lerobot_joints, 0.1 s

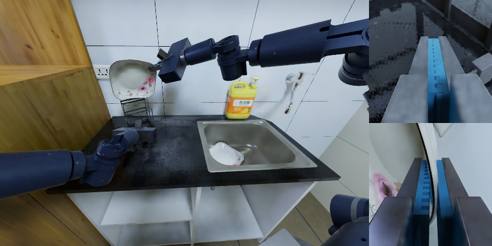R joints 42 76 125 66 31 13 -105, 716 -124 491, 77 58 -28, 61 -53 58, 4. L joints -32 108 49 -73 -50 31 -116, 712 -48 206, 84 -34 -41, -38 -93 0, 0. Torso joints 268. Base. Head -23 31. Camera 143 -29 572, 79 -33 -52, -38 -92 1
{"right_j1.pos": 42.3, "right_j2.pos": 76.3, "right_j3.pos": 125.1, "right_j4.pos": 65.5, "right_j5.pos": 30.8, "right_j6.pos": 12.8, "right_j7.pos": -105.4, "right_grip.pos": 4, "left_j1.pos": -32.4, "left_j2.pos": 107.6, "left_j3.pos": 48.7, "left_j4.pos": -72.7, "left_j5.pos": -49.9, "left_j6.pos": 31.0, "left_j7.pos": -115.7, "left_grip.pos": 0, "t1.pos": 267.6, "forward.pos": 0.0, "left.pos": 0.0, "turn_left.pos": 0.0, "pan.pos": -23.0, "tilt.pos": 31.5}

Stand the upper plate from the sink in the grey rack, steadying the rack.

{"right_j1.pos": 41.9, "right_j2.pos": 78.3, "right_j3.pos": 121.6, "right_j4.pos": 60.4, "right_j5.pos": 24.9, "right_j6.pos": 21.3, "right_j7.pos": -99.6, "right_grip.pos": 0, "left_j1.pos": -32.4, "left_j2.pos": 107.6, "left_j3.pos": 48.7, "left_j4.pos": -72.7, "left_j5.pos": -49.9, "left_j6.pos": 31.0, "left_j7.pos": -115.7, "left_grip.pos": 0, "t1.pos": 267.6, "forward.pos": 0.0, "left.pos": 0.0, "turn_left.pos": 0.0, "pan.pos": -22.9, "tilt.pos": 31.5}
